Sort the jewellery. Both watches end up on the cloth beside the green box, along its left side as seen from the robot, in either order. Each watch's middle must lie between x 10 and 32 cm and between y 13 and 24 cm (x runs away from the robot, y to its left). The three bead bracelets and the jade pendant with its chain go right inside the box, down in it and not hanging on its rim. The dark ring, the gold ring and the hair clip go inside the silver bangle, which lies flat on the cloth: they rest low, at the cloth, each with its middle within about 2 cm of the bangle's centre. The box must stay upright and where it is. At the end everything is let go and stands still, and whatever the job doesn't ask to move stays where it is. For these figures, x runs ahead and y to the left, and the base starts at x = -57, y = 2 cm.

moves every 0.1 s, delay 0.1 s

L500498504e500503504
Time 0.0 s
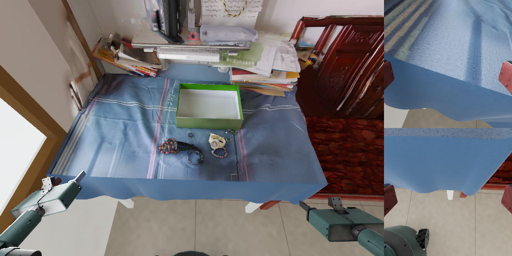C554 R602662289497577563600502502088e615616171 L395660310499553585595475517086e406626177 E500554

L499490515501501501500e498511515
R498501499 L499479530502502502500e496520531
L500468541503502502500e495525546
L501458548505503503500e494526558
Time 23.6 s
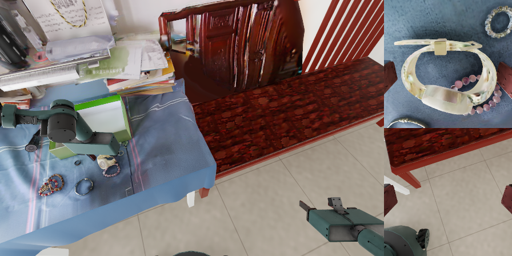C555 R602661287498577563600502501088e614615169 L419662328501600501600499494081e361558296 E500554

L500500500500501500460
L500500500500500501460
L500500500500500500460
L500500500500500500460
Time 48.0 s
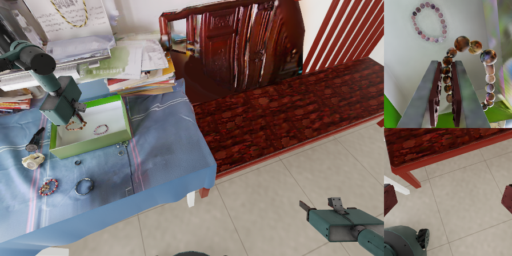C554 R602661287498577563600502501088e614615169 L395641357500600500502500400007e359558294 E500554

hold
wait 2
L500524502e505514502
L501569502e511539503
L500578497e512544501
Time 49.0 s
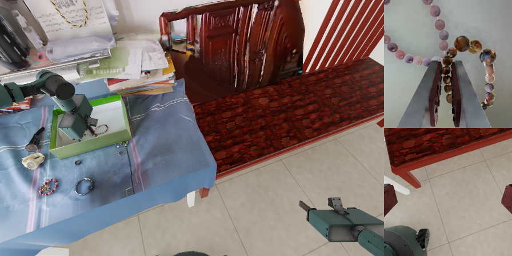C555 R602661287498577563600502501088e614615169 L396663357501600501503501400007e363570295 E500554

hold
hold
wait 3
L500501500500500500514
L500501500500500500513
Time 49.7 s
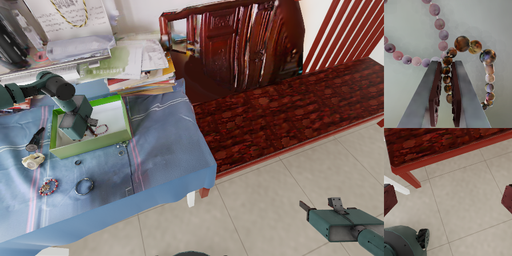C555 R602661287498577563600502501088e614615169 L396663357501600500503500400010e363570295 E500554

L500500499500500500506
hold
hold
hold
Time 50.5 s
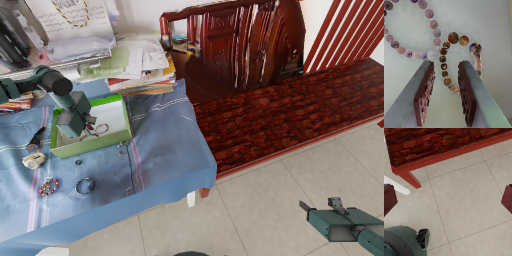C554 R602661287498577563600502501088e614615169 L396653356500600500502500400018e362566295 E500554

L500468502
L500492501
hold
hold
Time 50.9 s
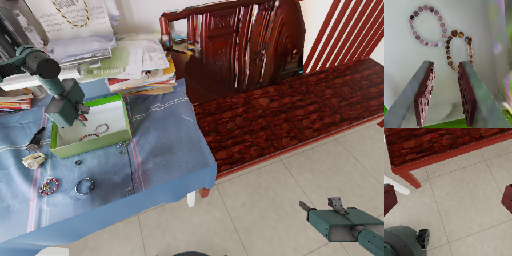C554 R602661287498577563600502501088e614615169 L396644357500600501502501400018e360561294 E500554

L499500499500502501500e500499500
L496499494500509501500e495496497
L493499487500518501500e488493493
L490498482501525502500e483490489
L489498476501530502500e479489485
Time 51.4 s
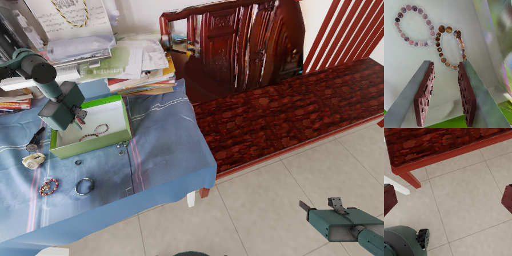C554 R602661287498577563600502501088e614615169 L395644353499600500482500402018e356559292 E500554

L490499471500532502500e478489483
L492500467499533501500e478489481
L494500465499533500500e478490480
L497500465499530499500e480492480
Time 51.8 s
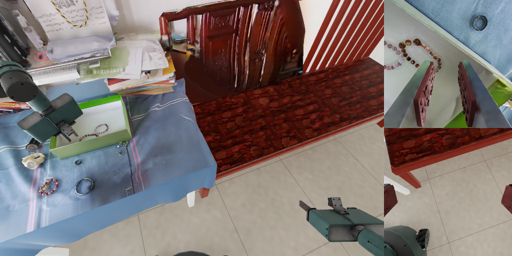C554 R602661287498577563600502501088e614615169 L391644339497600501437499423018e347555285 E500554

L499500468499526498500e484494483
L500500475499520498500e488496486
L501500486500511499500e493498492
L500500495500504500500e498500498
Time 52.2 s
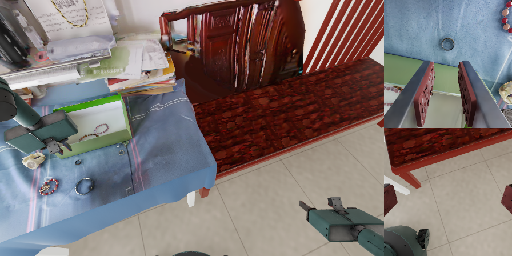C555 R602661287498577563600502502088e614615169 L391644326500600500413500450018e341552278 E500554

hold
hold
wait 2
L500517502e502509503
L499550503e506527507
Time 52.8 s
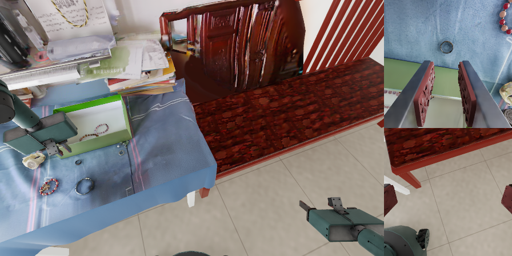C555 R602661287498577563600502501088e614615169 L391646327500600500413500451018e340553278 E500554

L499557499e506531506
L500529496e503516502
L500506498
hold
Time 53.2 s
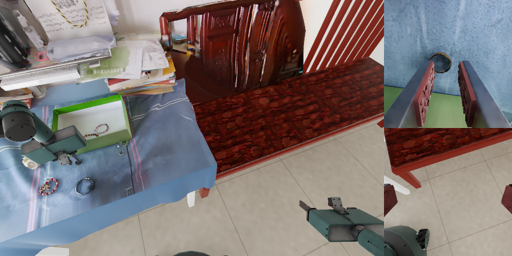C554 R602661287498577563600502501088e614615169 L390662326500600499413499451018e342561279 E500554

hold
hold
L501502500500500500515
L502503500500499500515
L502503500
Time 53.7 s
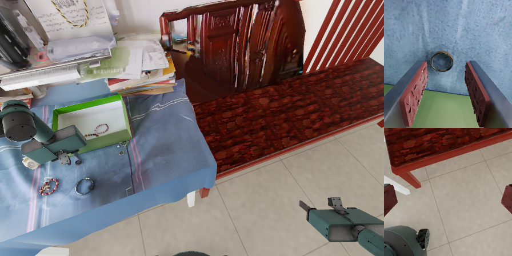C554 R602661287498577563600502501088e614615169 L390662326500600499413499451031e342561279 E500554

L502504500
L502504500
L501504500
L500504500
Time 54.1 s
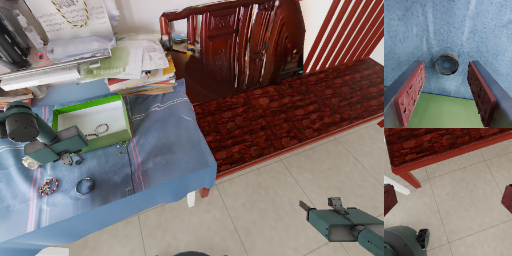C554 R602661287498577563600502501088e614615169 L391663327500600500413500450033e343562280 E500554

L500504500
L500504499
L500504499
L500505500
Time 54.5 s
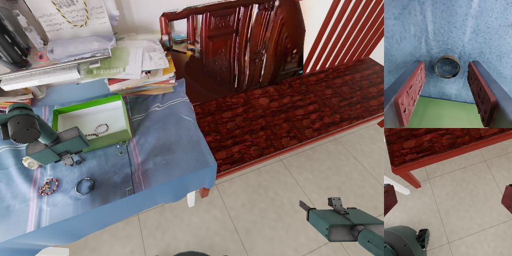C554 R602661287498577563600502501088e614615169 L391665327500600500413500451033e343563280 E500554

L500503500
hold
hold
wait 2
L500500500500500500466
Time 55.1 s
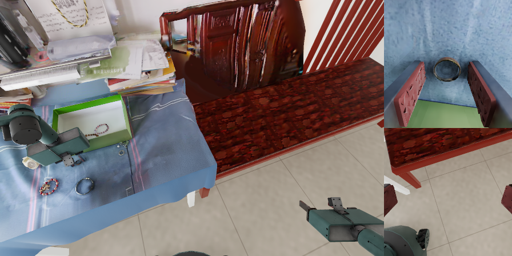C554 R602661287498577563600502501088e614615169 L391666327500600500413500450033e343563280 E500554

L500500500500500500466
L500500500500500500480
L500500500500500500480
L500500500500500500480
L500489500
L500479500
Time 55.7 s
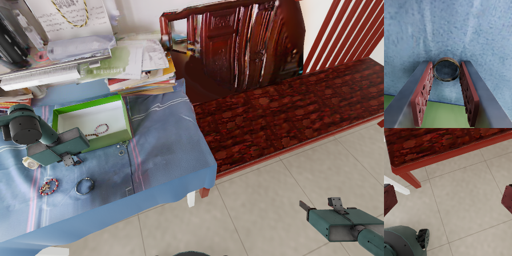C554 R602661287498577563600502501088e614615169 L391664326499600499413499451020e343563280 E500554

L500486501
L500496500
hold
hold
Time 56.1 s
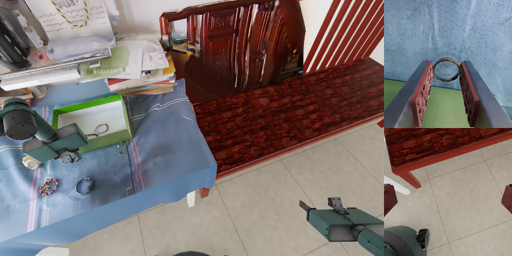C554 R602661287498577563600502501088e614615169 L392660327500600500413500451020e342561280 E500554

hold
L503501494500503500490e499501499
L509503477499511501490e496503496
L517503461499518501490e494506493
L520501454500521500490e492507490
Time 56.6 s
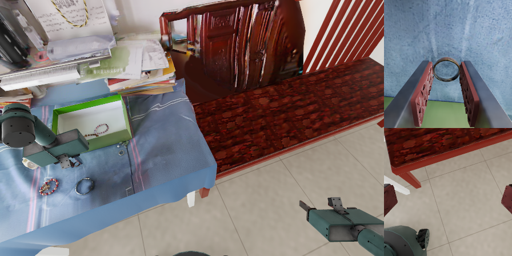C554 R602661287498577563600502501088e614615169 L395661320499600499408499461020e341562279 E500554

L519498458500519499490e493506490
L512498473500513499490e496504494
L504499489500505500490e498501498
L501500499
